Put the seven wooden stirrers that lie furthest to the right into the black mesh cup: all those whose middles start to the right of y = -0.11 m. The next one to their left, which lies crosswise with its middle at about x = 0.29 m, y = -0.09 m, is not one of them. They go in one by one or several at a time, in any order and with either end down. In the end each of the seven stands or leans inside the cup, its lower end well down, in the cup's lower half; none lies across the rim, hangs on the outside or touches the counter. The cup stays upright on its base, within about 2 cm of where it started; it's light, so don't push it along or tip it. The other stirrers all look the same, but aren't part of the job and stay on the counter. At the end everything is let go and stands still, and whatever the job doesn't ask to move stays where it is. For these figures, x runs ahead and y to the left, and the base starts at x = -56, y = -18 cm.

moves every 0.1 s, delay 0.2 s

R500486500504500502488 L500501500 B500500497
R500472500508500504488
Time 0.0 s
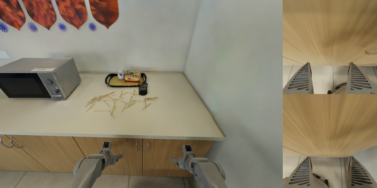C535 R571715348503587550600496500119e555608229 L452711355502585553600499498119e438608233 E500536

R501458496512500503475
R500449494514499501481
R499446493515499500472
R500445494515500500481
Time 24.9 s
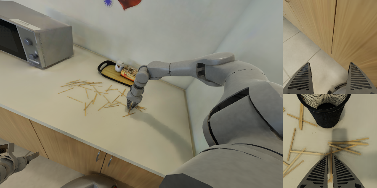C538 R533661397502599514599500484014e586534336 L403709312477585547589499545119e449605198 E467545

R500502499
R500502499
hold
hold
hold
hold
R499501500
R499502500
R500502500
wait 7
R500502500500500500495
R500502500500500500495
R501502500500500500495
R502502500
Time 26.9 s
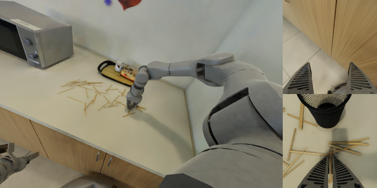C538 R532661397502599514599501484008e585534336 L403709312477585547589499545119e449605198 E467545

R502502499
R502502499
R502501499499500499496
R502501500
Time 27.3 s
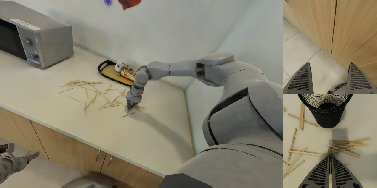C538 R532661397501599514599501484003e585534336 L403709312477585547589499545119e449605198 E467545

R503502499
R503502499500500500509
R502501499
R502501499
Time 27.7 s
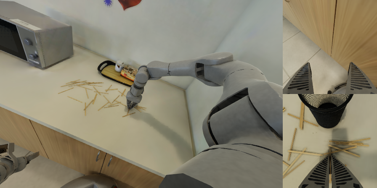C538 R532661398502599513599501484003e585534337 L403709312477585547589499545119e449605198 E467545

R502501500
R502501500
R502501499
R502501499
R502501500
R502501500
R502501499
R502499499
R502496500
R502490500
R501485500
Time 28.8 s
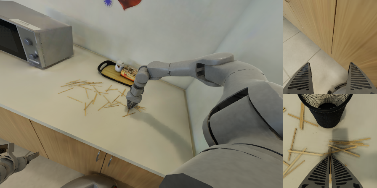C538 R532661398501599514599501484003e586534336 L403709312477585547589499545119e449605198 E467545

R501481502
R500479504
R500480506
R499481508
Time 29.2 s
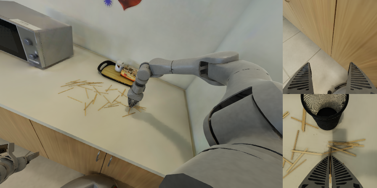C538 R533656398502599514599500484003e587532336 L403709312477585547589499545119e449605198 E467545

R500487507
R499494503
R499497500
R499498500
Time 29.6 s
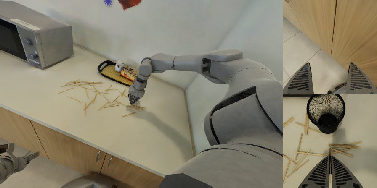C538 R533650400502599514599500484003e587531336 L403709312477585547589499545119e449605198 E467545

R499498500
R499498500
hold
hold
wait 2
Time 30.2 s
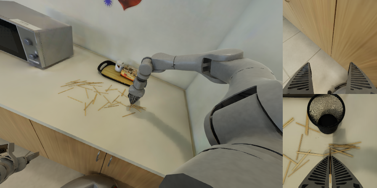C538 R533650400502599514599500484003e587530336 L403709312477585547589499545119e449605198 E467545

R501486508502500499500
R501472516505500499500
R501461527509500499500
R503456534512500499500
R503460541515501498500
R503467546518501498500e502483498
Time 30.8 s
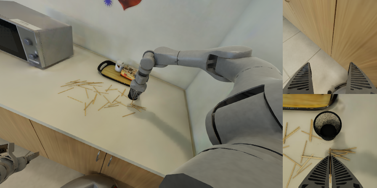C538 R534638407504598522599500485003e589527335 L403709312477585547589499545119e449605198 E467545

R502480534513500498500e500484500
R497484524509499500500
R499492517507500499500
R502497514506501499500
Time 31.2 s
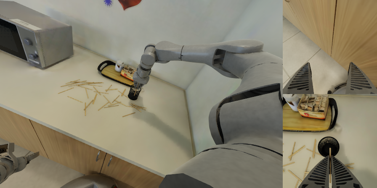C538 R535627422507591540599500484003e590522334 L403709312477585547589499545119e449605198 E467545

R503497514506500499500e497490501
R503498514506500499500e497488502
R496491515506499500500
R499495513506499499500
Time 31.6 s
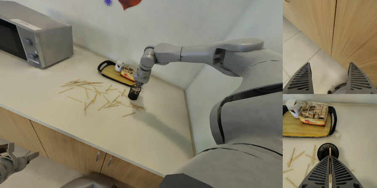C538 R537625427508588547599499484003e590520334 L403709312477585547589499545119e449605198 E467545

R501498514507500499500
R501498515508500499500e495493503
R502501513507500498500e494492503
R498493517508500499500
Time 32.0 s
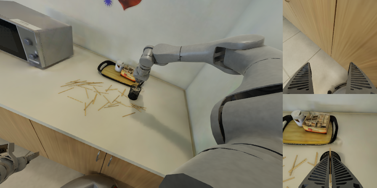C538 R537623433509583556599500484003e589518334 L403709312477585547589499545119e449605198 E467545

R499497516511499499500
R502505513512499498500
R502507510511500498500e491504505
R502512505512500497500e488507508
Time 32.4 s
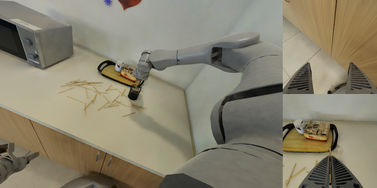C538 R537620440511574567599500484003e587518335 L403709312477585547589499545119e449605198 E467545

R497514502515499497500
R500517496511500498500
R502520493507500498500
R502519494507500498500
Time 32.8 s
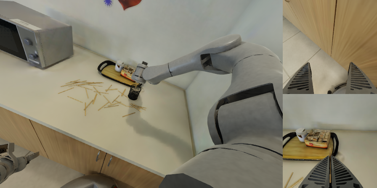C538 R537622443513559580599500484003e584522338 L403709312477585547589499545119e449605198 E467545

R502521493508500498500
R502516495506500498500
R502517494504500498500e484510506
R501516495504500498500e482511506
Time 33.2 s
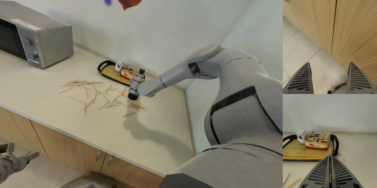C538 R536627441514550586599501484003e579529340 L403709312477585547589499545119e449605198 E467545

R497516495505499499500
R500514495503499499500
R502514495502499498500
R501512496503499499500
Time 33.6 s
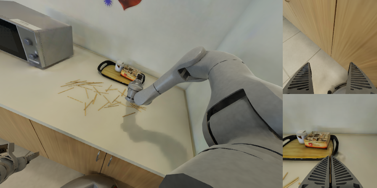C538 R536632440515544589599500484003e573534342 L403709312477585547589499545119e449605198 E467545

R501510496502500499514
R502506497501500499511e494504502
R501503499500500499505
R500502500
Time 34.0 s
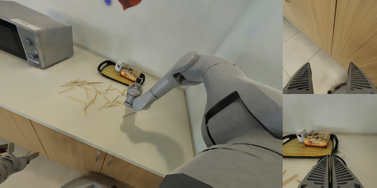C538 R537635438515541590599500484011e571538342 L403709312477585547589499545119e449605198 E467545

hold
hold
R499492501
R499484501
R499483500497497501500
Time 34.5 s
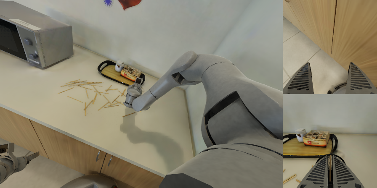C538 R537635438515541590599499483013e571537342 L403709312477585547589499545119e449605198 E467545

R500486499493495501500
R500487496490491502500
R499487494488488502500
R498487494488488501500
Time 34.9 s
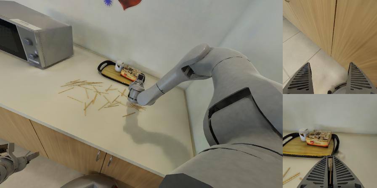C538 R536631437509548587600498490013e577528340 L403709312477585547589499545119e449605198 E467545

R496486495489487501500
R496487494489486500500e539486472
R496486493489487500500e540500469
R500488493489488499500
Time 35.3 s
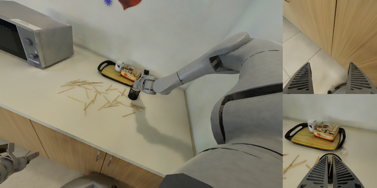C538 R536629434495561579600498508013e590516334 L403709312477585547589499545119e449605198 E467545

R498488494489487499500
R499489494490486498500e510497490
R500490493490486496500e503496496
R498490492490486496500
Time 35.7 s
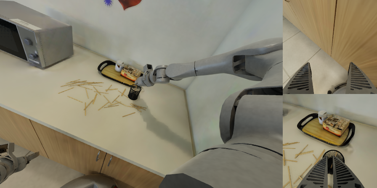C538 R534626429480575563595499531013e601513324 L403709312477585547589499545119e449605198 E467545

R499492492490486495500
R499491493491486494500
R499492492491486493500e485497512
R500496490491485492500e483502514
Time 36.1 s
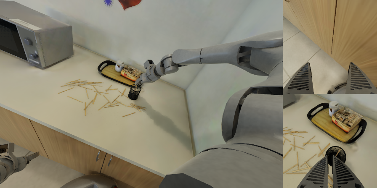C538 R533622425473585546587500550013e599510326 L403709312477585547589499545119e449605198 E467545

R506504486489487492500
R502500487490486492500
R500496490492485491500
R499496490492486491500e474501515
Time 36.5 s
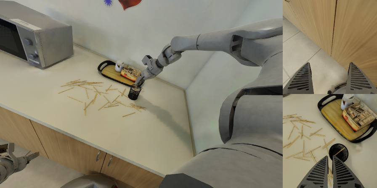C538 R532619421474592528574500567013e591507331 L403709312477585547589499545119e449605198 E467545

R498496490492486491500e473504514
R503502487493489491500
R499500490495489492500
R499500495497494496500
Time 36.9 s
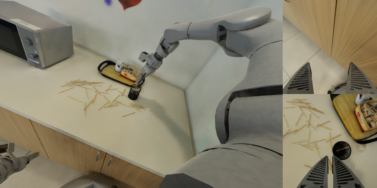C538 R532617417481597514559500581013e581505337 L403709312477585547589499545119e449605198 E467545

R500502499
R501503499
R501503499
R501503499
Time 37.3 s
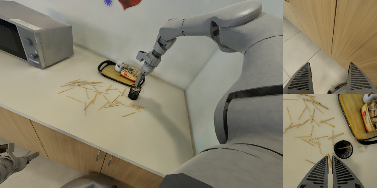C538 R532616415485598509553500585013e576504338 L403709312477585547589499545119e449605198 E467545

R500502499
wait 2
R500503499500498499500e499501501
R502510496500495497500e500503501
R504519491500490496500e502506501
R503526486500484495500e504509501
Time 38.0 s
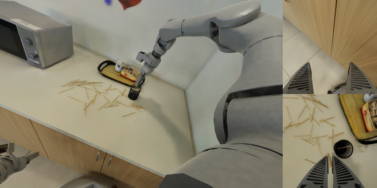C538 R533618415487599509551499586013e576505339 L403709312477585547589499545119e449605198 E467545

R503532482499480494500e505512501
R499536477499476494500e505514501
R497538472499473494500e506515501
R492538467498471495500e507515500
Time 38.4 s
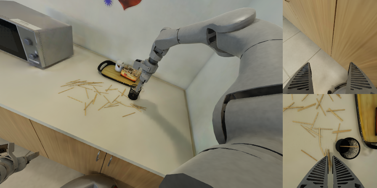C538 R535629410494600507528495596013e577508339 L403709312477585547589499545119e449605198 E467545

R489537463497470496500e506516500
R487535460497469497500e507516499
R485531459497470498500e507515499
R484527459497473500500e507514499
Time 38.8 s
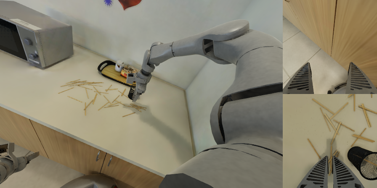C538 R533644397500600504484496599013e580514339 L403709312477585547589499545119e449605198 E467545

R485522462497476500500e506512498
R487517467497479500500e504510499
R490512474498484501500e503507499
R493506484499491501500e503504499
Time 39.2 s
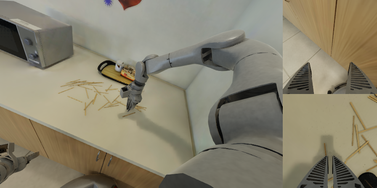C538 R528654382501600502448499585013e582519338 L403709312477585547589499545119e449605198 E467545

R496502495499497500500e501503500
R498500500
R499500502
R498499502
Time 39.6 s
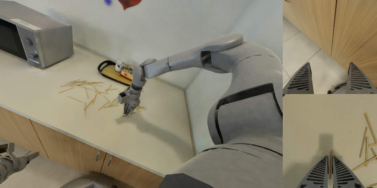C538 R526657376501600499438501579013e583521338 L403709312477585547589499545119e449605198 E467545

R498499502
R498499502
R499499502
hold
hold
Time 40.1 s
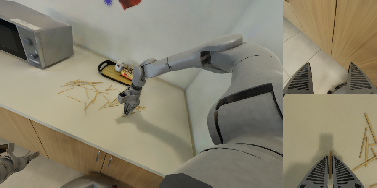C538 R526657377501600499438501579013e583521338 L403709312477585547589499545119e449605198 E467545

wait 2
R500502501501501500500
R500504501
R499505500500502501500
R499505499
R499504500
R499504500500502500500
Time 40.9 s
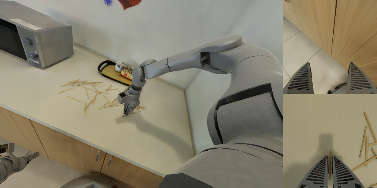C538 R526658377501600500439500580013e583522338 L403709312477585547589499545119e449605198 E467545

R499504501
R499503501
R499503501
R499503501501501500500
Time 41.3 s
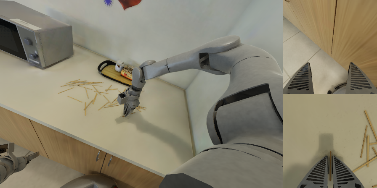C538 R526659377501600500441501581013e583523338 L403709312477585547589499545119e449605198 E467545

R499502500
R498502499
R498503499
R499504499
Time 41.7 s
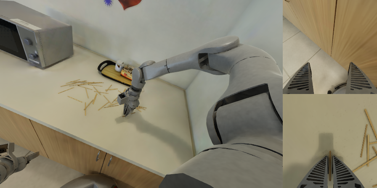C538 R526660377501600501441500581013e583523338 L403709312477585547589499545119e449605198 E467545

R499503500
R499502501
R499502501
R498502500
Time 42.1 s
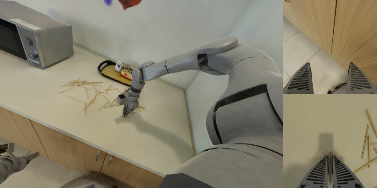C538 R526661377501600500441500581013e582524339 L403709312477585547589499545119e449605198 E467545

R498502500
R499502500500501501495
R499502500500501501495
R499502500500500500495
